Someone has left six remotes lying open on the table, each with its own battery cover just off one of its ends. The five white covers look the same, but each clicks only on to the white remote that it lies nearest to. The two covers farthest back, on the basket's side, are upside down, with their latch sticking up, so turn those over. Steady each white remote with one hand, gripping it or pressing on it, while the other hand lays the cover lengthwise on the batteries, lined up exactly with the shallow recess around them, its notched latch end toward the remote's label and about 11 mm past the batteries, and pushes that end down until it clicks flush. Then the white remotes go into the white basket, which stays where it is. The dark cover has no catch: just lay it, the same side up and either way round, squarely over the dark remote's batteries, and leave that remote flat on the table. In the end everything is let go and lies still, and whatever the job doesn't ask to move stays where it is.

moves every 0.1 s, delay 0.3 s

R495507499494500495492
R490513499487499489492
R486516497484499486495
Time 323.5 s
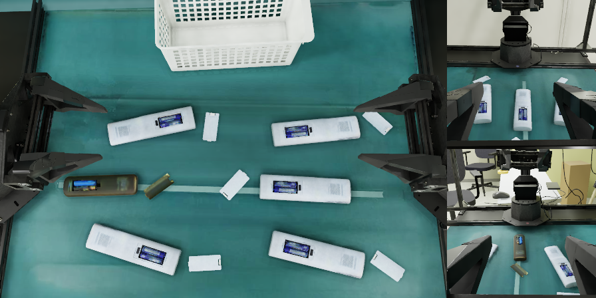C574 R544627292400494501501502600057 L458628292600498497496497400056

R485514497484499485500
R485513497484500485500
R485513496484501485500
R485513496485502486500
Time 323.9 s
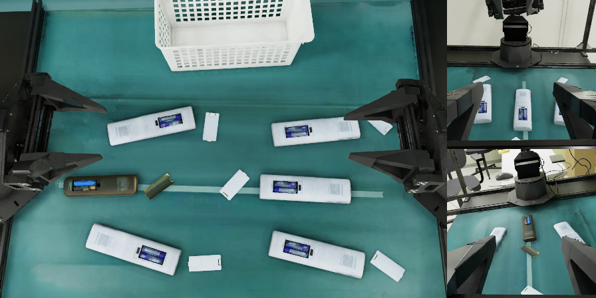C574 R542633292400508502503518598050 L458628292600498497496497400056

R485513495484502486500
R484512494484503486500
R484512494484504485500
R484511494485505485500
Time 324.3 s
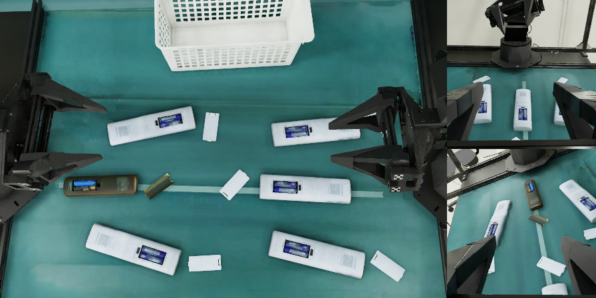C574 R537640293404527502512537592049 L458628292600498497496497400056

R485511494486505486500
R485511494488506486500
R485510494488507486500
R484510494489507486500
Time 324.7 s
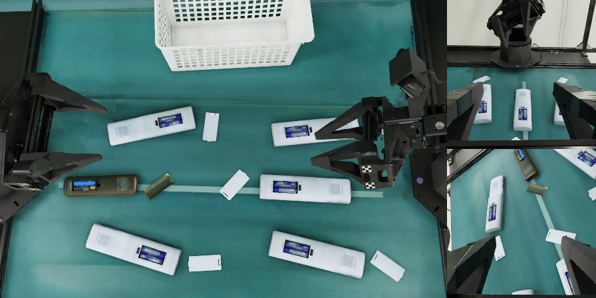C574 R533647292411546501528553580049 L458628292600498497496497400056

R484510494489508486500
R484511495489509486500
R485510494490509486500
R485509494491510487500
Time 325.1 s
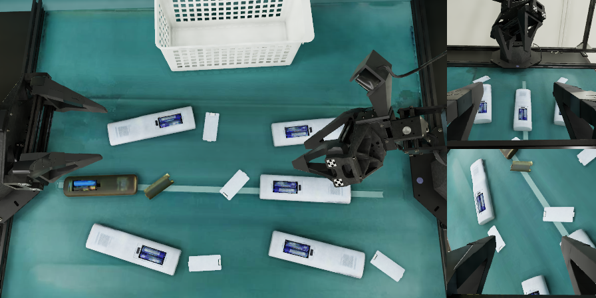C574 R529653292421561501545558568049 L458628292600498497496497400056

R484509494491511487500
R484510494492512487500
R484510494493512487500
R484510493494513488500
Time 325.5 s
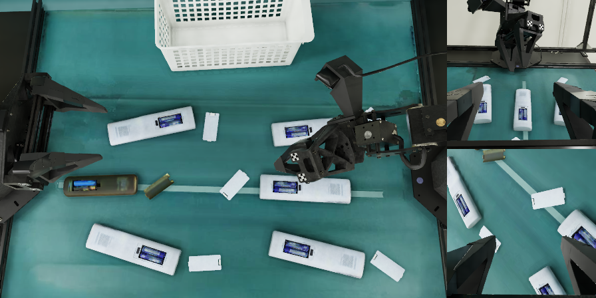C574 R525660291434575502566556550049 L458628292600498497496497400056

R484508494494513488500
R484508494495514488500
R484509495496514488500
R484510494497515489500
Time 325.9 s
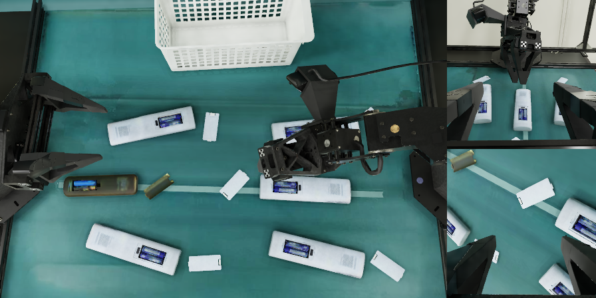C574 R520667291452588505585545527049 L458628292600498497496497400056

R484509493497515489500
R484509493498516490500
R484508494499516490500
R484509494500517490500
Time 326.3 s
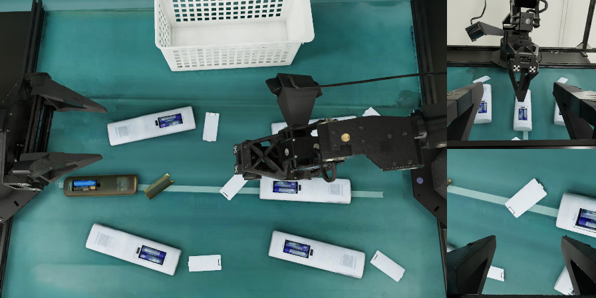C574 R515674290469595507595530504049 L458628292600498497496497400056

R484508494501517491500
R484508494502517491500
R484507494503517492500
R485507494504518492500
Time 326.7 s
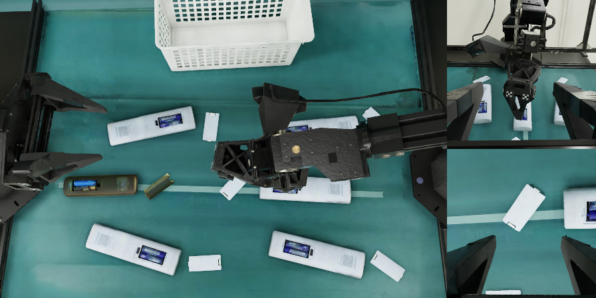C574 R511680290484598510597517483049 L458628292600498497496497400056

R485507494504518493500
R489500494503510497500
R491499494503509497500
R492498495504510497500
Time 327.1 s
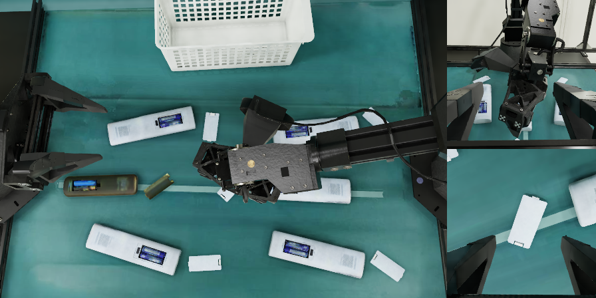C574 R506687289501599515591506459049 L458628292600498497496497400056

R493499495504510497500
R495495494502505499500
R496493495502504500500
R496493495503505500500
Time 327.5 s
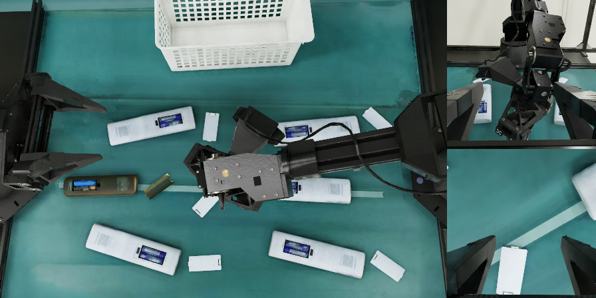C574 R504693289512598518582500442049 L458628292600498497496497400056

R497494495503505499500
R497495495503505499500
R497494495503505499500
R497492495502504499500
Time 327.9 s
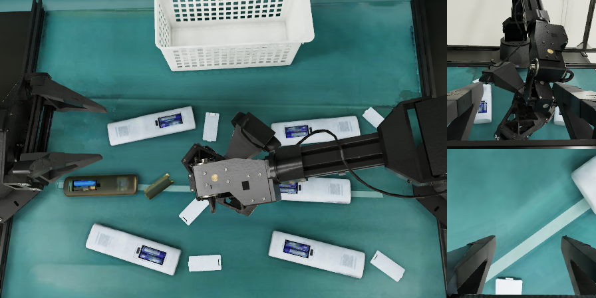C574 R503695289518596519576499435049 L458628292600498497496497400056

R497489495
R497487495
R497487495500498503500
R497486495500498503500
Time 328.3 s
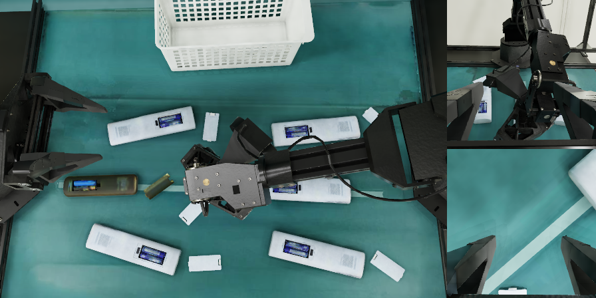C574 R503698289523595521571498430049 L458628292600498497496497400056

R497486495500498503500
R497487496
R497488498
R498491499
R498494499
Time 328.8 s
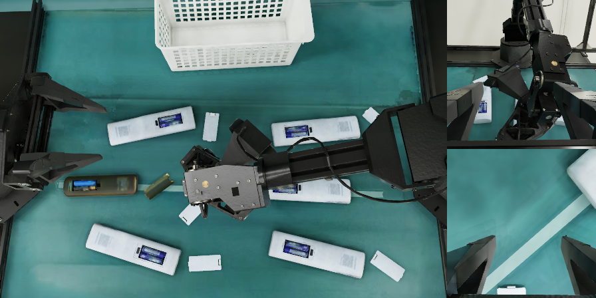C574 R503697288523595521571498430049 L458628292600498497496497400056

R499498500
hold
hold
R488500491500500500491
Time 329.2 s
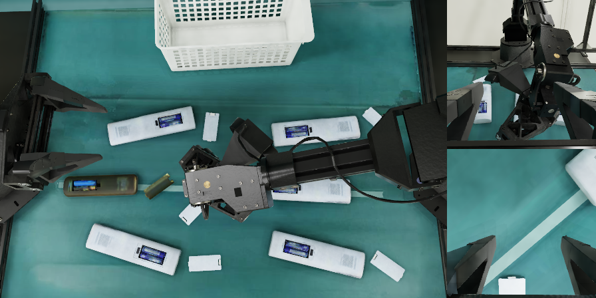C574 R503695288521595521572499430049 L458628292600498497496497400056

R476500481499501500491
R482505482499500499495
R483508482498501499500
R481508484
R481508484498501500500
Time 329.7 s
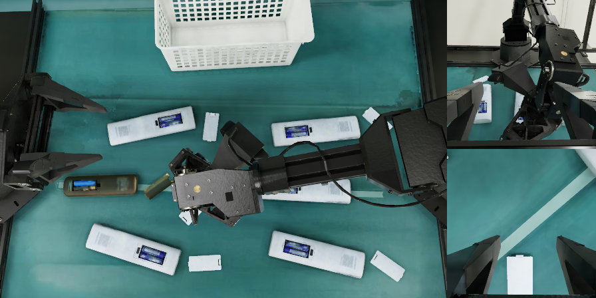C574 R497693285519596521572501431041 L458628292600498497496497400056

R489508489
R492508490499501500500
R492508491498501500500
R491508491
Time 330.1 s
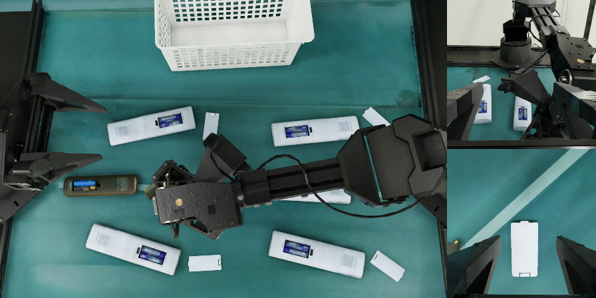C574 R490693279518597519572500431041 L458628292600498497496497400056

R493509492
R494508493499501499500
R495508493
R495508494
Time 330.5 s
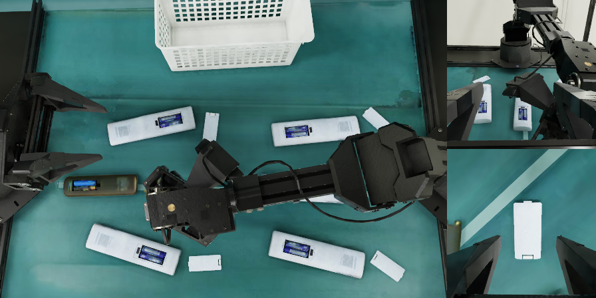C574 R487693277516597517572501430041 L458628292600498497496497400056

R495508494499501500500
R497508495
R499508497
R501508498
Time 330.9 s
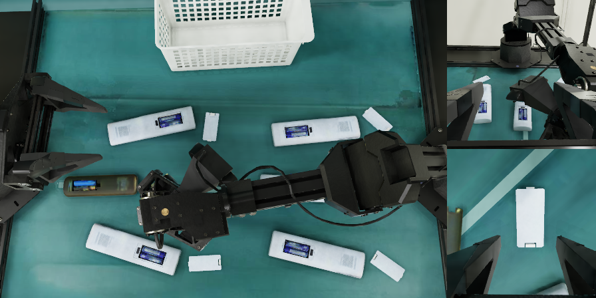C574 R484693275515598516571501430041 L458628292600498497496497400056

R501507499
R501507499
R501507499
R501506499
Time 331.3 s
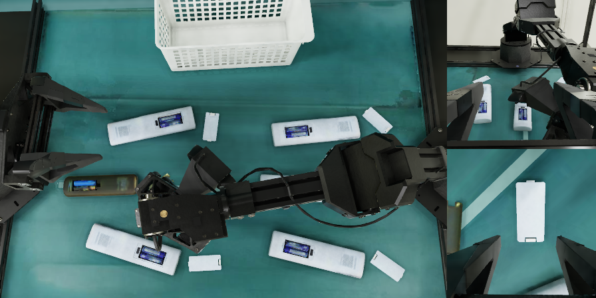C574 R483693274514598516571501430041 L458628292600498497496497400056

R501504499
R501502499
R501502500
R501502501
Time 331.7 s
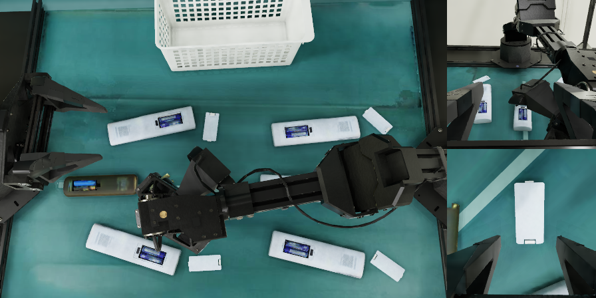C574 R483694274515598515571500430041 L458628292600498497496497400056

R501502501
R501502501
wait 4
R501502501
R503505501501499499500
R503505501
R502504501
R502503500
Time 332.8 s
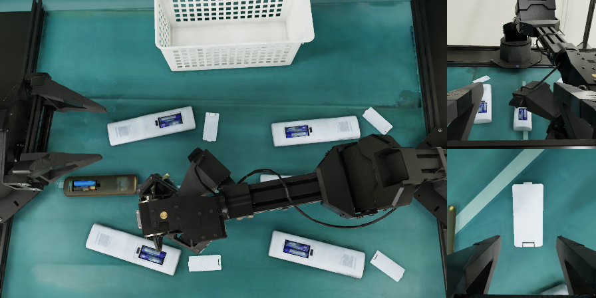C574 R484696274516598516571500430041 L458628292600498497496497400056

R501500500501499500500
R500498500
R499499499
R499500499
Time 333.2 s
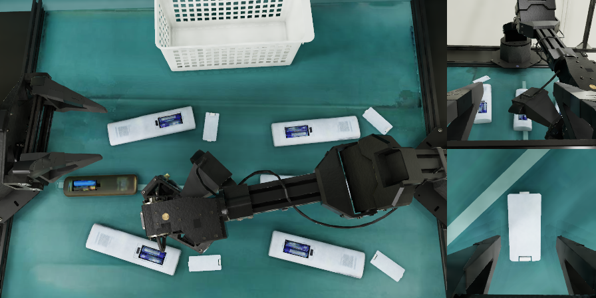C574 R485700274518597516571499430041 L458628292600498497496497400056

R499501498
R498502498
R498502498
R499504499
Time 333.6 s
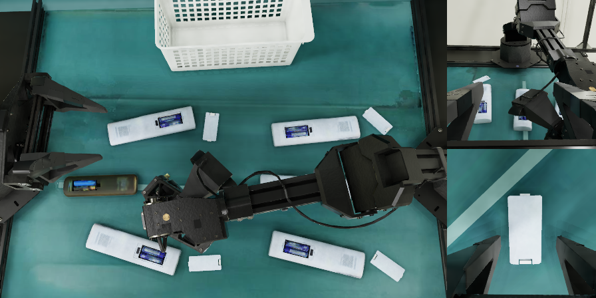C574 R485701274518597517572499430041 L458628292600498497496497400056

R499503499
R501505499500499499500
R500500500500500500500
hold
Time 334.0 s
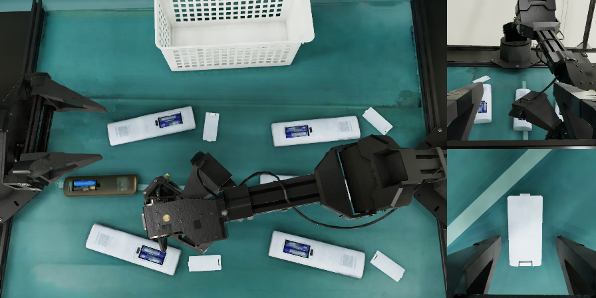C574 R485702274518597517572499430041 L458628292600498497496497400056

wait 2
R500501500500500500495
R500501500500500500495
R500501500500500500490
R500501500500500500490
R501501500500500500490
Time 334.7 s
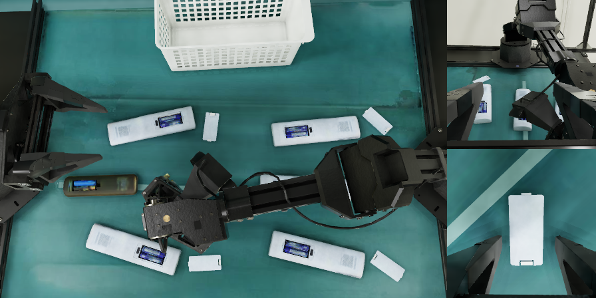C574 R485702274517597517572500430038 L458628292600498497496497400056

R501501500500500500490
R501500500500500499490
R501501501500500499490
R500501500500500499495
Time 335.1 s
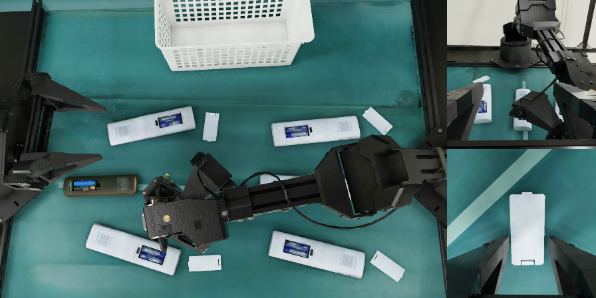C574 R485702274517597517572500430028 L458628292600498497496497400056

R500501500500500500495
R500501501500500500495
R500501500500500500505
R500488500498493501500 L505505499500500502500
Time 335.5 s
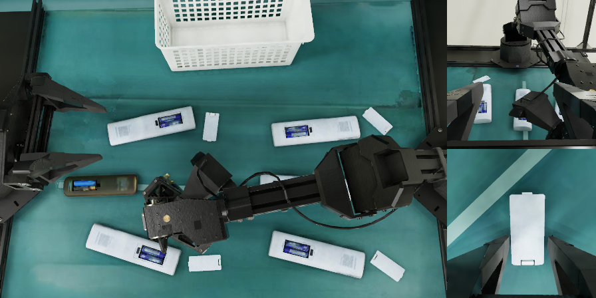C574 R485702274517597517572500430027 L458628292600498497496497400056

R500476500497487502500 L511511499500500505500
R500469500496482504500 L515514498500501507500
R497463500495480507500 L516512498500501506500
R500465501495478507500 L517509499501500505500
R504470502495478506500 L517508499500500505500
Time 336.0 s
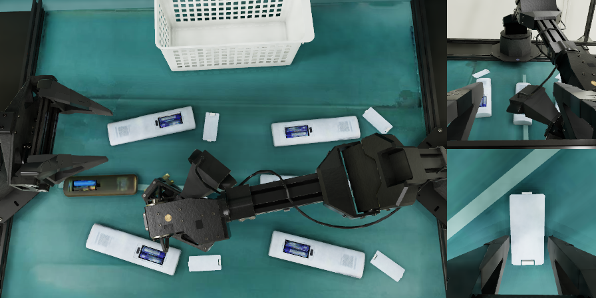C574 R485701274516597517578498438027 L460631292600502496496497400056

R509474503496478505500 L518507499500500505500
R512478505497478504500 L518507498500501505500
R516482506498478503500 L516506498500501504500
R519486507498478502500 L514504499500500502500
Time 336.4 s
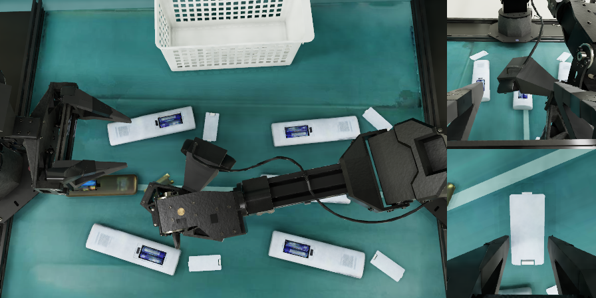C574 R487693274508599514593498462027 L465638291599512496496498400056

R521488508498478502500 L513502499500500502500
R522490509498478502500 L512502499500500502500
R522490510498478502500 L512502498501500502500
R522491510498478503500 L513502498501501502500
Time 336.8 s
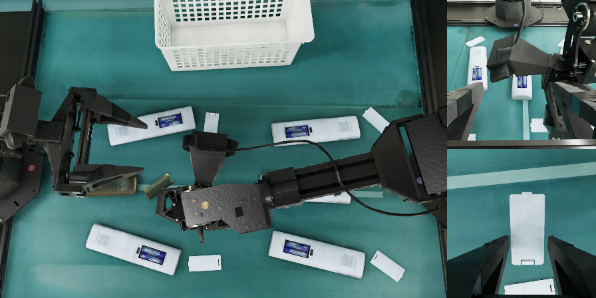C574 R494690275504599512600497491027 L470642291598519496496498400056

R522492510498478503500 L513502498
R522492509498479504500 L513502499500500501500
R523492510499479504500 L515504500500500502500
R523493509499478504500 L517505499500500503500
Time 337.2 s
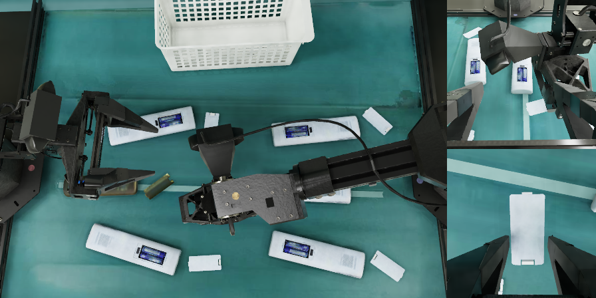C574 R502689277500599510598498521027 L474646290597524495495499400056

R523494509500478505500 L519509499500500504500
R522495510500479505500 L521510498500500504500
R520496509500481505500 L526516497501501504500
R518496509500483505500 L530518497501501505500
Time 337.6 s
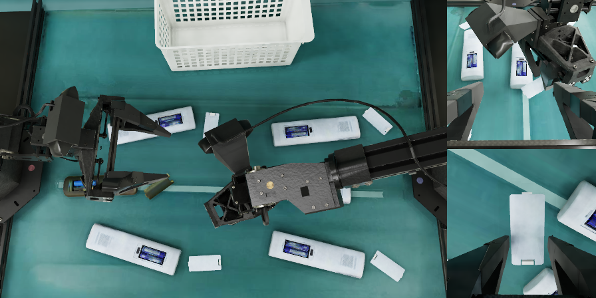C574 R510688279496600508590500544027 L478650290596528495495499400056

R515496508500486505500 L529517497501501504500
R515497507500486505500 L530517497500500504500
R516498507501485505500 L531518496501501503500
R514497506501486504500 L530516496501501503500
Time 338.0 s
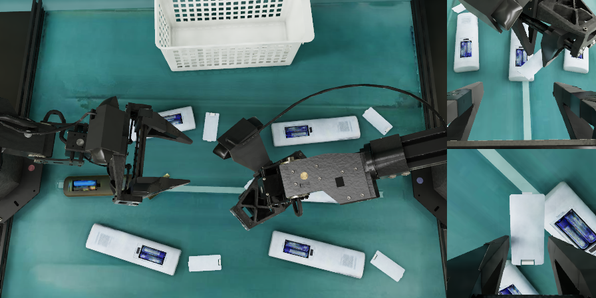C574 R519688281489599506573504568027 L487659289592538495495499400056

R516497507502484505500 L529515496
R520498508502481506500 L529514496501501501500
R519499508502482507500 L530515496501501501500
R517501508502484506500 L532517496
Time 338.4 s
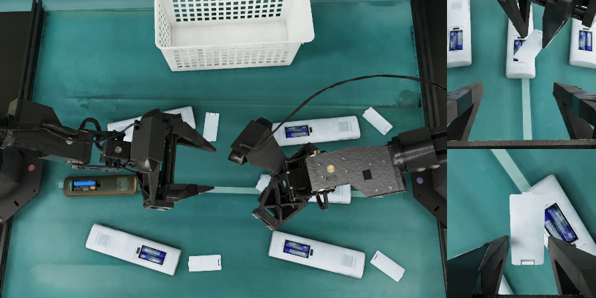C574 R525687282484599504558506581027 L496669288589545495494500400056

R514502506502486505500 L531515497501500500500
R512503505502487505500 L530513497
R509504505502488504500 L528510497500501499500
R507505505502490503500 L526507497
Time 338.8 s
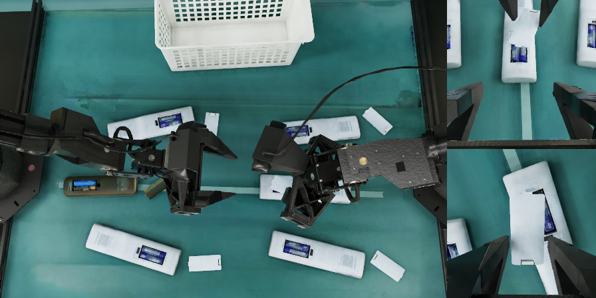C574 R532687284477597502538507592027 L505678287587549495494500400056

R505505504502492503500 L522503498
R503503503501495502500 L517497500500500497500
R501506503501495501500 L515494500500499497500
R500507503502494501500 L514493500500499497500
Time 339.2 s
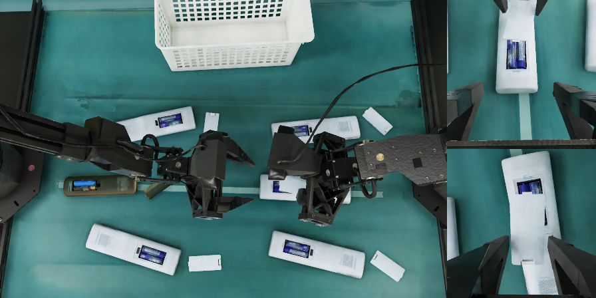C574 R535688284473596501524506597027 L513686286586551494493501400056

R499508503502495500500 L513494499500500497500
R500509503502496500500 L512493498500500497500
R500509502501496500500 L511492498500500496500
R500510502501495499500 L512491499500500496500
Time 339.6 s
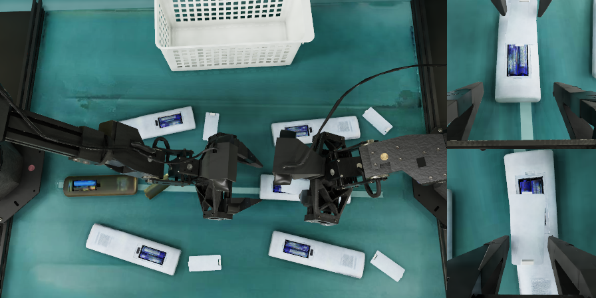C574 R536689285471596501515504599027 L517690286585552495493501400056

R500510503501495499500 L512491499500500496500
R500509503501497499500 L511489499500500496500
R500506503 L508488499500500496500
R500505502 L506486499500501496500
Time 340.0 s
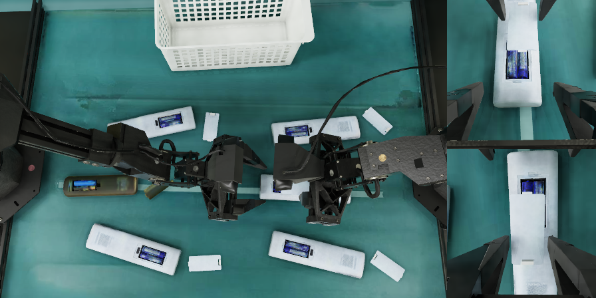C574 R536691284471596500509502600027 L519692286585552495493501400056

R500505502 L505486499500500497500
R500505502 L506485500500500496500
R500504502 L505485500499500496500
R501503502 L504487499500500497500
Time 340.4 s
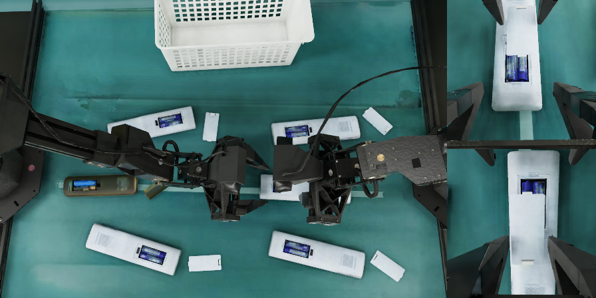C574 R536691285471596500507502600027 L520693286585552495493502400056

R500501501 L504488500
L503489500
L501492499
L501496499
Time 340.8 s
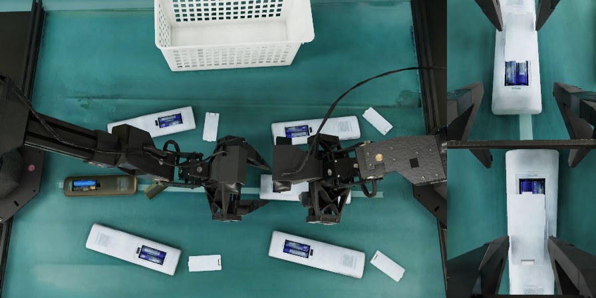C574 R536692285471596500507502600027 L521692286586551495493502400056

hold
hold
hold
hold
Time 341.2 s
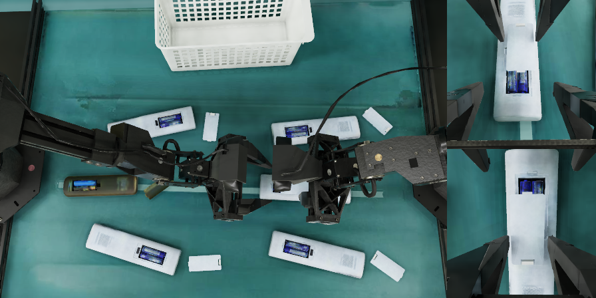C574 R536692285471596500507502600027 L522690286587549495493501400056

hold
R498503501 L501505502
R496504502 L502508503
R495506502 L503511503
R495505501 L503515504
R494503501 L502518505
R493502501 L501518506
R493502501 L501518507
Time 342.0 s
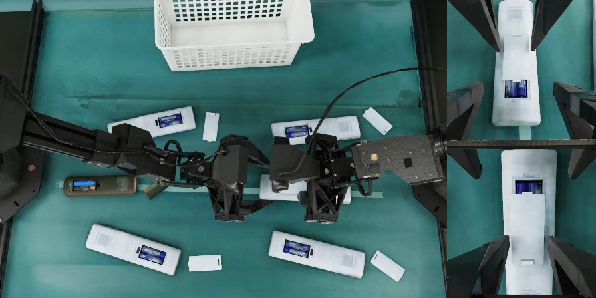C574 R536694286472596501507502600027 L523689285588548494492502400056

R493500501 L501516507
R495499500 L500513505
R495497500 L499510505
R496497499 L499510505
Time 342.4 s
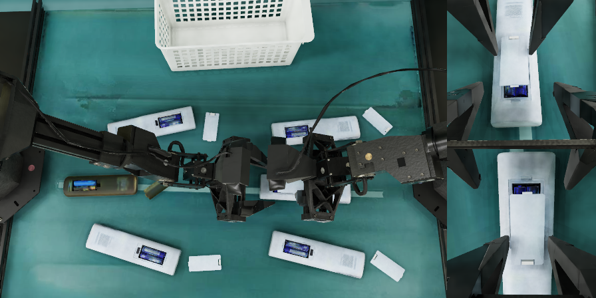C574 R535696286472596500507502600027 L524692285588548494492502400056

R496497499 L499510505
R496497499 L498510505
R496498499 L499507504
R498499499 L499505503
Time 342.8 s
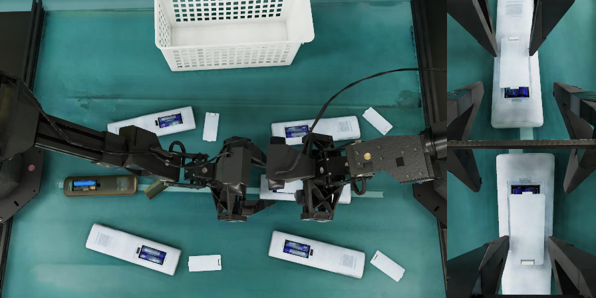C574 R535697286472596500507502600027 L524692285588548494492503400056

R499500500 L500502501
hold
hold
hold
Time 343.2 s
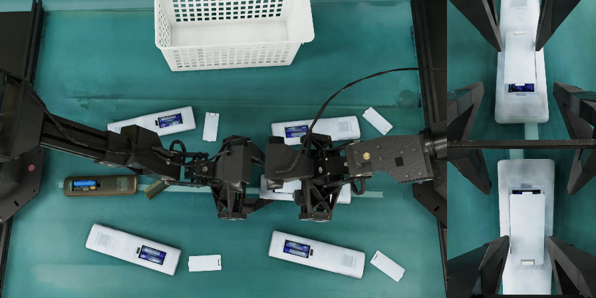C574 R534696286471596500507502600027 L524695287587549495493502400056

hold
hold
L500501499
L499503499
L499503499
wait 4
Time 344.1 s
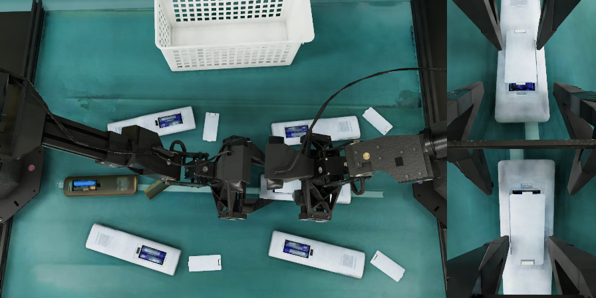C574 R533696286471596500507502600027 L524695287587549495493502400056

hold
L499501499
hold
L499505499
L499508499
L499509499
L499508499
L500508499
L500508499
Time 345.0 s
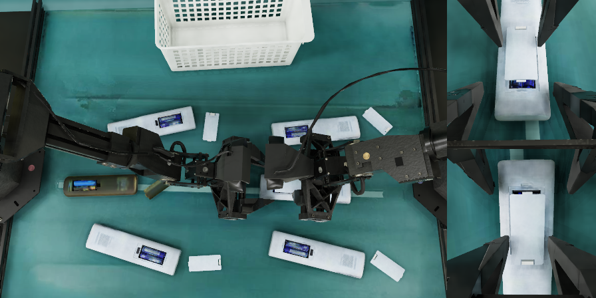C574 R533696286471596500507502600027 L524697287587549495494501400056

L500507499
L500504499
hold
hold
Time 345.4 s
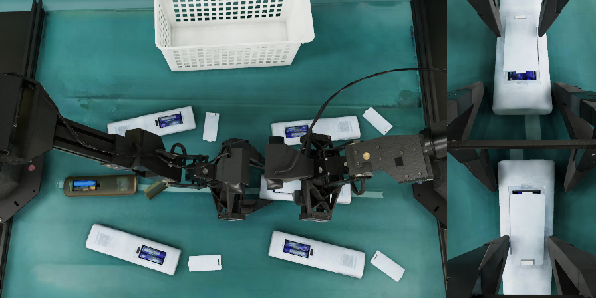C574 R533696286471596500507502600027 L523700287587549495494501400056

hold
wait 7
R497500499 L501500499500500500476
R494501498 L501500499500500500476
R494501499 L500500500500500500485
